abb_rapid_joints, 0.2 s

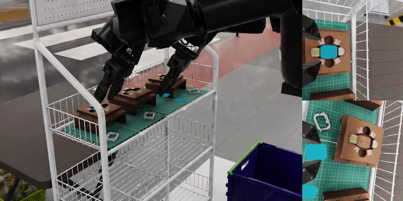R joints -46 -27 58 -87 -106 46 -65, 531 -82 107, 44 4 -90, 12 -99 1, 33. L joints -71 33 -84 -74 119 38 50, 611 151 136, 47 -1 -88, -5 -100 -1, 43. Camera -200 1057 624, 53 -76 -38, -82 -57 0
T_ROB_R: MoveAbsJ [-45.5,-26.7,57.5,-86.7,-106.3,45.7,-65.4], vmax, fine, tool0;
T_ROB_R: g_MoveTo 33.1;
T_ROB_L: MoveAbsJ [-70.7,33.4,-84.3,-73.5,119.0,38.4,50.4], vmax, fine, tool0;
T_ROB_L: g_MoveTo 43.3;

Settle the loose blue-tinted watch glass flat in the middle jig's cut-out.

T_ROB_R: MoveAbsJ [-52.7,-17.8,56.7,-73.4,-107.5,45.1,-66.9], vmax, fine, tool0;
T_ROB_R: g_MoveTo 28.1;
T_ROB_L: g_MoveTo 44.5;
